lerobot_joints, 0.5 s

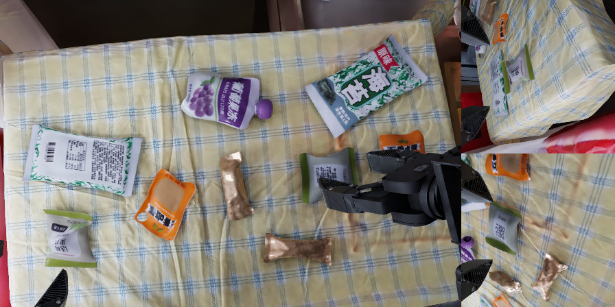R joints -10 -62 55 -119 98 -28 23, 274 -117 59, 31 46 -83, -37 86 34, 76. L joints 54 9 19 -126 174 -13 40, 206 271 82, 63 -37 -68, 50 86 0, 79. Camera 154 38 923, 19 -2 -98, -10 -99 0
{"right_j1.pos": -10.0, "right_j2.pos": -61.5, "right_j3.pos": 54.5, "right_j4.pos": -118.5, "right_j5.pos": 98.0, "right_j6.pos": -27.8, "right_j7.pos": 22.9, "right_grip.pos": 70, "left_j1.pos": 54.3, "left_j2.pos": 8.7, "left_j3.pos": 19.0, "left_j4.pos": -126.3, "left_j5.pos": 174.5, "left_j6.pos": -13.1, "left_j7.pos": 40.0, "left_grip.pos": 73}

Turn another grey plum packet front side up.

{"right_j1.pos": -21.8, "right_j2.pos": -60.7, "right_j3.pos": 62.3, "right_j4.pos": -117.3, "right_j5.pos": 129.1, "right_j6.pos": -36.8, "right_j7.pos": -3.7, "right_grip.pos": 71, "left_j1.pos": 54.3, "left_j2.pos": 8.7, "left_j3.pos": 19.0, "left_j4.pos": -126.3, "left_j5.pos": 174.5, "left_j6.pos": -13.1, "left_j7.pos": 40.0, "left_grip.pos": 74}
